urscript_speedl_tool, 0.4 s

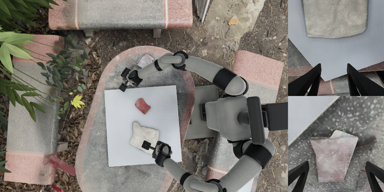R -82 1366 200, -1 100 1, -81 -1 58, 88. L 94 1233 -245, 0 100 -1, 39 1 92, 41. Camera 1390, 0 100 6, 100 0 0

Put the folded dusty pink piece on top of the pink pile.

speedl(in_tool([0.000, 0.001, 0.021, 0.00, 0.00, 0.00]), a=5) # right
rq_move(6) # right
speedl(in_tool([0.000, 0.000, 0.000, 0.00, 0.00, 0.00]), a=5) # left
rq_move(136) # left
